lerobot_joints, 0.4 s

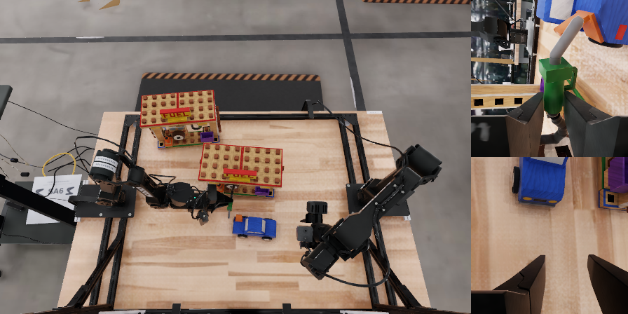R joints 43 91 64 -61 29 41, -123 -199 132, 34 35 -87, 94 -6 34, 31. L joints -8 111 24 71 -10 81, -24 42 86, 4 -96 -27, -12 26 -96, 13. Camera -296 6 1050, 42 1 -91, 0 -100 -1
{"right_j1.pos": 42.6, "right_j2.pos": 91.1, "right_j3.pos": 64.2, "right_j4.pos": -61.1, "right_j5.pos": 29.5, "right_j6.pos": 41.2, "right_grip.pos": 39, "left_j1.pos": -7.8, "left_j2.pos": 110.5, "left_j3.pos": 24.4, "left_j4.pos": 70.6, "left_j5.pos": -9.6, "left_j6.pos": 80.5, "left_grip.pos": 16}

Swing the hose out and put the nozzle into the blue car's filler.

{"right_j1.pos": 42.6, "right_j2.pos": 91.1, "right_j3.pos": 64.2, "right_j4.pos": -61.1, "right_j5.pos": 29.5, "right_j6.pos": 41.2, "right_grip.pos": 38, "left_j1.pos": -6.4, "left_j2.pos": 109.6, "left_j3.pos": 23.0, "left_j4.pos": 70.6, "left_j5.pos": -6.6, "left_j6.pos": 89.6, "left_grip.pos": 0}
